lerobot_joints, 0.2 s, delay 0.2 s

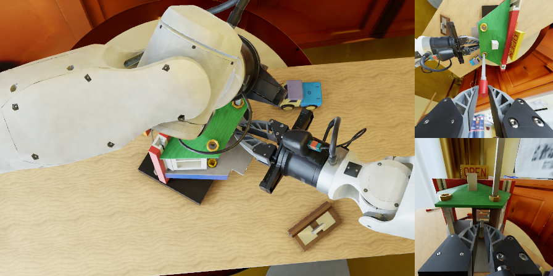R joints -48 -41 -18 -81 52 -39 -6, 373 -73 210, 58 77 -27, 80 -60 0, 6. L joints 20 -62 -6 -112 56 -41 -66, 401 -71 414, 39 -31 -87, 62 79 0, 16. Camera 110 14 1064, 29 -4 -96, -12 -99 0
{"right_j1.pos": -47.8, "right_j2.pos": -41.0, "right_j3.pos": -18.3, "right_j4.pos": -80.6, "right_j5.pos": 51.8, "right_j6.pos": -39.4, "right_j7.pos": -5.7, "right_grip.pos": 7, "left_j1.pos": 19.8, "left_j2.pos": -62.0, "left_j3.pos": -6.3, "left_j4.pos": -112.0, "left_j5.pos": 55.5, "left_j6.pos": -41.2, "left_j7.pos": -66.1, "left_grip.pos": 20}

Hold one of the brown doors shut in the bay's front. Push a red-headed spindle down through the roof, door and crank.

{"right_j1.pos": -47.8, "right_j2.pos": -41.0, "right_j3.pos": -18.3, "right_j4.pos": -80.5, "right_j5.pos": 51.8, "right_j6.pos": -39.4, "right_j7.pos": -5.7, "right_grip.pos": 0, "left_j1.pos": 19.8, "left_j2.pos": -61.7, "left_j3.pos": -4.7, "left_j4.pos": -111.5, "left_j5.pos": 57.0, "left_j6.pos": -40.1, "left_j7.pos": -64.5, "left_grip.pos": 0}
